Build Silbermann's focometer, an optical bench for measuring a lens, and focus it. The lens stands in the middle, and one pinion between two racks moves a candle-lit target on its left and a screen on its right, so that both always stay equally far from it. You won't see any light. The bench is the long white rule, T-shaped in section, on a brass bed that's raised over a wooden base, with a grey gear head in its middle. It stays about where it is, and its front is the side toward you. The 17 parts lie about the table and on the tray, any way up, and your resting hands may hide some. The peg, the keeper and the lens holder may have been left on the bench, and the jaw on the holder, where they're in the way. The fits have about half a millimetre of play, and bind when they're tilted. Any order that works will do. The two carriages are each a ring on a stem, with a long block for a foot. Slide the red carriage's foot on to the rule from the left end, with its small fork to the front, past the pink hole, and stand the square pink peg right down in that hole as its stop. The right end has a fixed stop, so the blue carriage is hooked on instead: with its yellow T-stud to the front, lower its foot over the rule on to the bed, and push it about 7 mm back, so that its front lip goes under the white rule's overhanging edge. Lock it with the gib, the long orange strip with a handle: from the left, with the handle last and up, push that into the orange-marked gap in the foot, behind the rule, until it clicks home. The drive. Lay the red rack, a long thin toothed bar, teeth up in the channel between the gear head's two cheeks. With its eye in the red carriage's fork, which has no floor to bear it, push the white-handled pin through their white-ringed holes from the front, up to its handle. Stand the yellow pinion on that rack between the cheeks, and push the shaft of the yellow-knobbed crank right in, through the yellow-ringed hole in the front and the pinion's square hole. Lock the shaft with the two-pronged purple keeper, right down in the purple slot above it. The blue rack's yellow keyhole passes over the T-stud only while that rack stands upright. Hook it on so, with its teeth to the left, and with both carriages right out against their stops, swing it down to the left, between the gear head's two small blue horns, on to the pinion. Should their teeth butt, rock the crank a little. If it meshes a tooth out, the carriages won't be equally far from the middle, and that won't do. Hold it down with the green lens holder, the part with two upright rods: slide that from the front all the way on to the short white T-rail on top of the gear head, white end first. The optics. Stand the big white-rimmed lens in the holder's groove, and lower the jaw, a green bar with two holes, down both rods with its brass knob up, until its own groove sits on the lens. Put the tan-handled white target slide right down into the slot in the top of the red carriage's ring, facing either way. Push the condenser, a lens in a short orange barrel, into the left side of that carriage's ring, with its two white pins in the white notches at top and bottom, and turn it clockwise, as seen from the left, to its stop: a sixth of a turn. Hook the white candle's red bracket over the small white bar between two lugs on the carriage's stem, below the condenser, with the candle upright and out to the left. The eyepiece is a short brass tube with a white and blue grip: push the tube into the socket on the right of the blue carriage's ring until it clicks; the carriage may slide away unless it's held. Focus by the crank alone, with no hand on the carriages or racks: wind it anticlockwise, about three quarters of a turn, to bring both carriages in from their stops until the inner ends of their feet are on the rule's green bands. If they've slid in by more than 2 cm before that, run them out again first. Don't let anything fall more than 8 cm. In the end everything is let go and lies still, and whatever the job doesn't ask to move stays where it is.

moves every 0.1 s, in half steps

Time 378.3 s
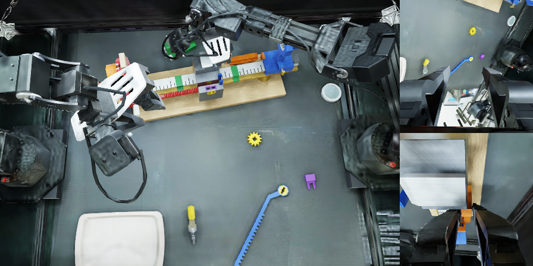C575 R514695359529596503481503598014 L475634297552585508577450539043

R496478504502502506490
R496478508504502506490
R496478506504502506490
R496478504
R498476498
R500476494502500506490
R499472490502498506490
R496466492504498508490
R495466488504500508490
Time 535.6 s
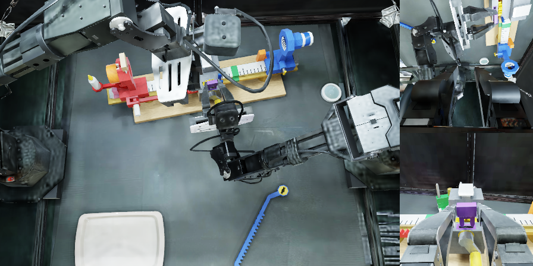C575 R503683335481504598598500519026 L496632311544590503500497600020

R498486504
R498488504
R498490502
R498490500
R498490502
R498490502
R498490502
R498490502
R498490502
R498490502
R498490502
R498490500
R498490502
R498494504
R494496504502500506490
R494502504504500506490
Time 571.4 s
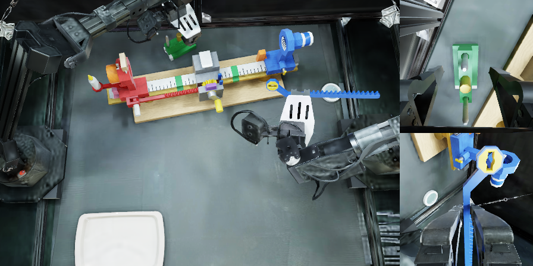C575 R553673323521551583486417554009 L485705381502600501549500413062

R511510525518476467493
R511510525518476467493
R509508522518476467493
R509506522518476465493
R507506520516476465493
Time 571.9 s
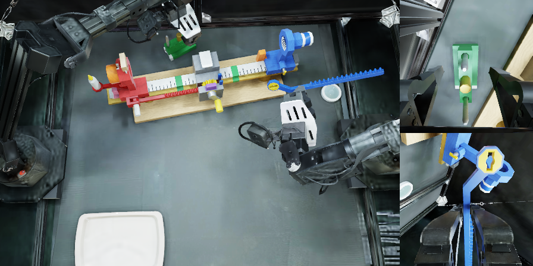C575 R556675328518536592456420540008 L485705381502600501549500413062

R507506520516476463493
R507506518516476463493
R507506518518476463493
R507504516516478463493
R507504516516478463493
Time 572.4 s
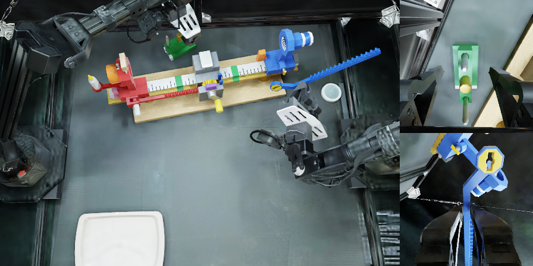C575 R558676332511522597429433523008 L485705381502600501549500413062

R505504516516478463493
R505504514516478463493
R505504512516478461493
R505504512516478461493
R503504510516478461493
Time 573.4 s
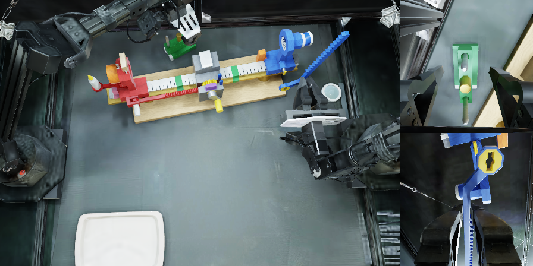C575 R559678337487501599402483488009 L485705381502600501549500413062

R503504516514484465493
R505504520511490473493
R505504518507494482493
R505502520505498488493
R503500518504498492493
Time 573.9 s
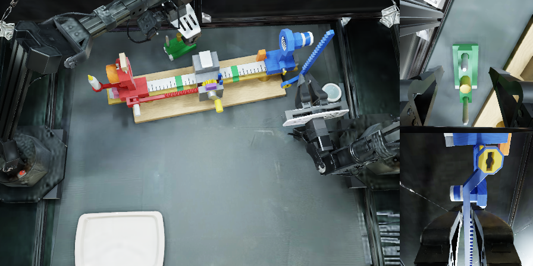C575 R559679340481498598402497481009 L485705381502600501549500413062

R501500520502498494492
R503500516502498494492
R503500516
R503498514
R503500510
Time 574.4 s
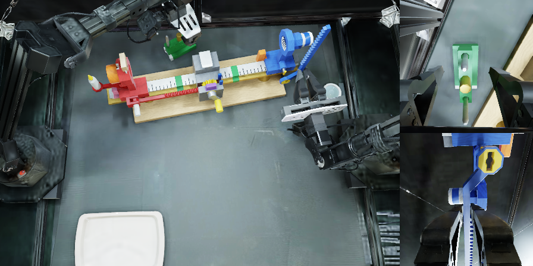C575 R558679343480498598402498480009 L485705381502600501549500413062

R506500506
R506500504
R506500504
R506500502
R506500502
R506500502
R506500502
R506500502
R506500502
R506500502
R506502508
R507502514502500494492
R507502514502500494492
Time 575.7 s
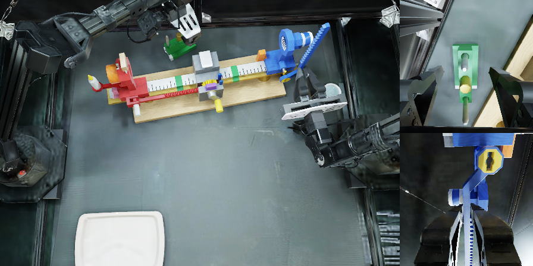C575 R558679344480498598402499480009 L485705381502600501549500413062

R505502514
R503502514
R501502514
R503502516
R501502516
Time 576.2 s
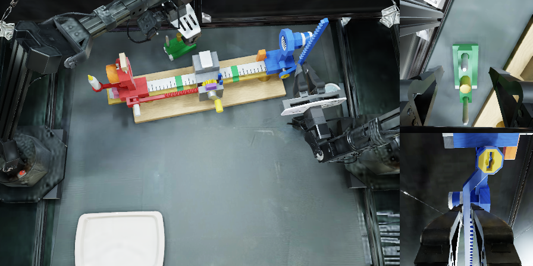C575 R558679347479498598402499479009 L485705381502600501549500413062

R501502516
R499500516
R499500516
R499500512
R502500508
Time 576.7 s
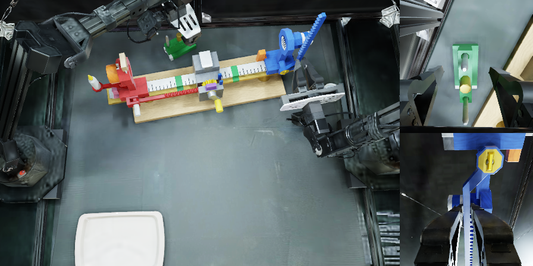C575 R557679350479498598402500479009 L485705381502600501549500413062

R502500508
R502500506
R502500504
R504500502
R504500502
R504500502
R504500502
R504500502
R504500502
R502500502
R504500502
R502500498506500502493
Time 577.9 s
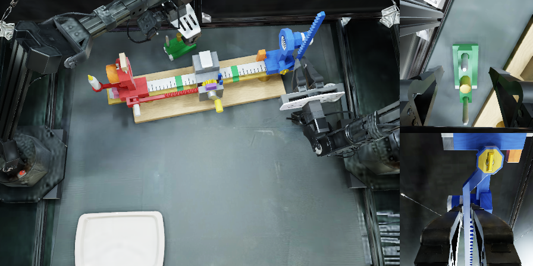C575 R557679350479497598402500479009 L485705381502600501549500413062

R502502494510500503493
R502500496508502502493
hold
hold
hold
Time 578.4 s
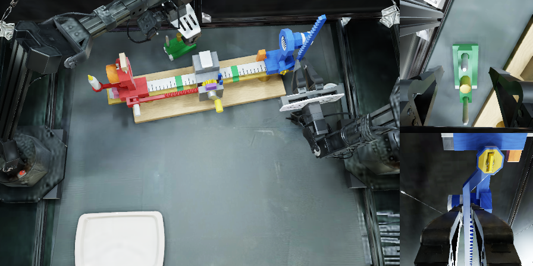C575 R557679349479494598402500479009 L485705381502600501549500413062

hold
hold
hold
hold
R496498498502500492493
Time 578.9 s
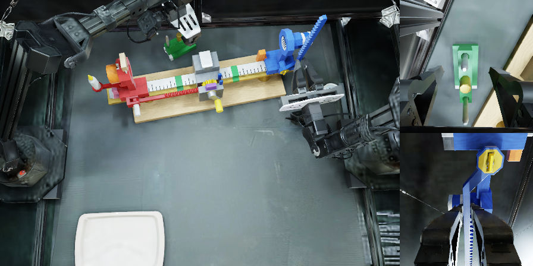C575 R557679349480494598402501480009 L485705381502600501549500413062

R490496495507498484493
R488496495507498484493
R486494495507498478493
R484494495509500472493
R486496497507500476493
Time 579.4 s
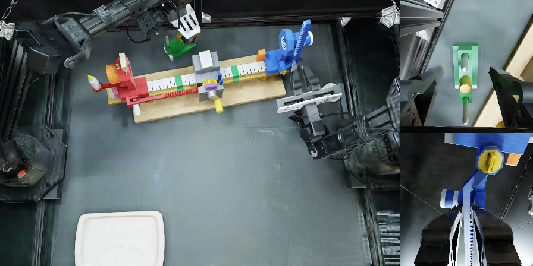C575 R555678349478492597404517480009 L485705381502600501549500413062

R486498497507500476493
R484496497507500474493
R486498497505500476493
R486498497505500474493
R484498497505498472493
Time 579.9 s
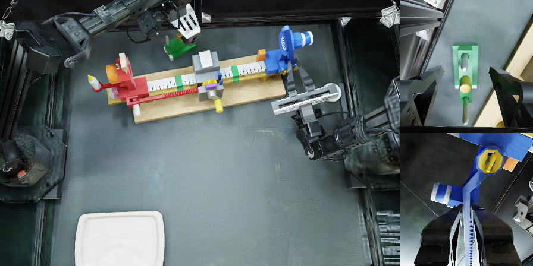C575 R552678348477491597409536481009 L485705381502600501549500413062

R486500497505498476493
R486500497505500474493
R484500497505500472493
R486500497505500474493
R486502497505500474493
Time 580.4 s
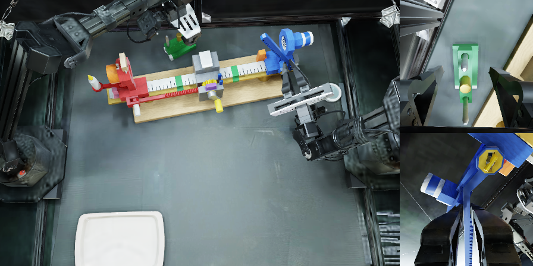C575 R549678347475492596417553483009 L485705381502600501549500413062

R484504497506500470493
R486504497505500474493
R486504499505500474493
R486504499506502470493
R488504499503502474493
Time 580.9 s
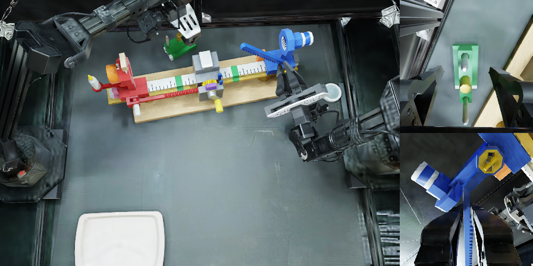C575 R545679347474493596429569485009 L485705381502600501549500413062

R488506499503502474493
R488506499506502470493
R488506499505502472493
R488508499503502472493
R488508499503502472493
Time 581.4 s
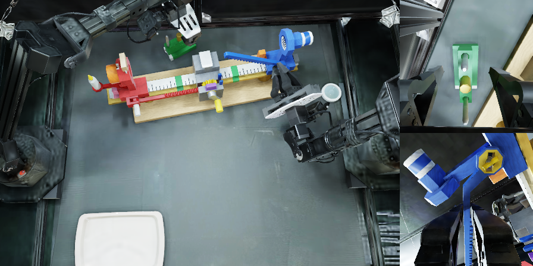C575 R542680346474496596444582489009 L485705381502600501549500413062

R490508501503502474493
R490510501503502474493
R490510501506504470493
R490510499505504474493
R492510502503502474493
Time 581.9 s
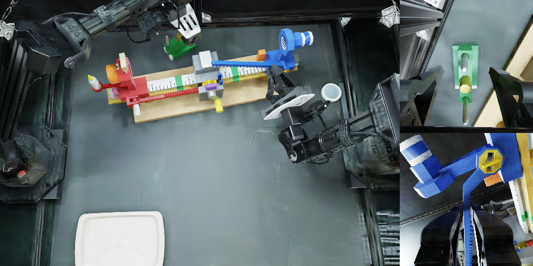C575 R540682346474497597461592492009 L485705381502600501549500413062

R492510500503502472493
R492510500505502474493
R492512500505502472493
R490512499506500470493
R494508500503500480493
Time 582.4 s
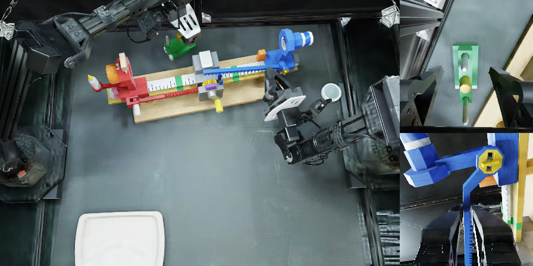C575 R538685346475499597480598496009 L485705381502600501549500413062

R498506502503500486493
R496506502503500486493
R498504502503500490493
hold
hold
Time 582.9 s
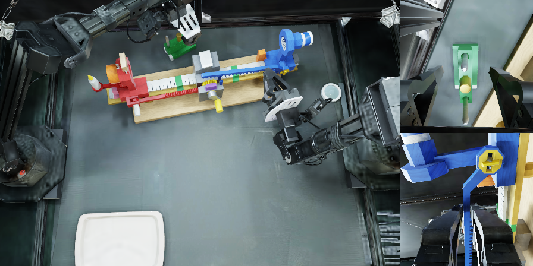C575 R537686345474499597486599498008 L485705381502600501549500413062

hold
R500500502500500494493
R498500502498500494493
R500502502499500490493
R500504502499498490493
R500506502499498488493
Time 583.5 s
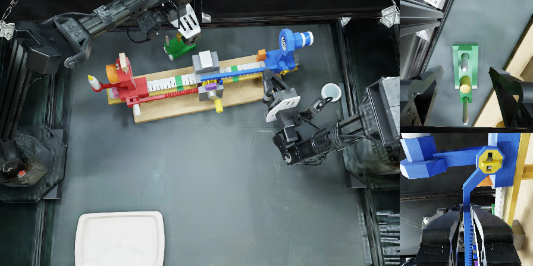C575 R537687345474500596493600498009 L485705381502600501549500413062

R498506502501500488493
R498506502501500488493
R500508502501500488493
R498506500501500488493
R500506500501500490493
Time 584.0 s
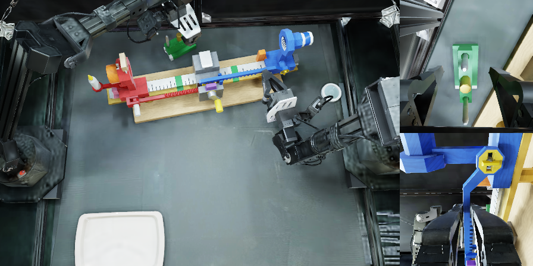C575 R536688345473502596501600498009 L485705381502600501549500413062

R500506500500500492493
hold
hold
hold
hold
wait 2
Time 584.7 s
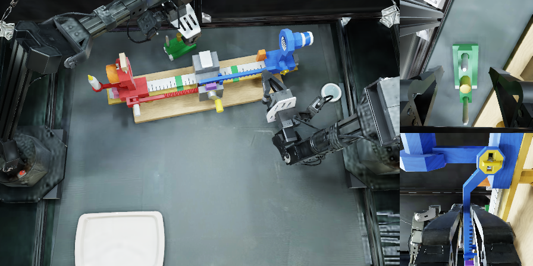C575 R536688345473502596502600499008 L485705381502600501549500413062

hold
hold
hold
R500502500500500498532
R500502500500500498532
R498498500500500502523
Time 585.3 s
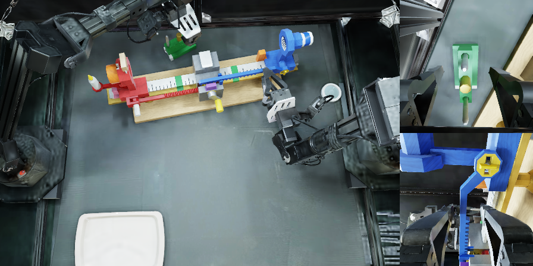C575 R537690346474503597506600499036 L485705381502600501549500413062

R498494500502498504505
R496494498
R496494498500498506500
R496492498500498506500
R496492498500498506500
R496490498502498506500
R496490498502498506500
R496490496502498506500
R496492498502498506500
R496492498500498506500
R496492498500498506500
R496492498500498506500
R496492498502498506500
R496492498502498506500
R496490498502498506500
R496490498500498506500
R496490498500498506500
R496490498500498508500
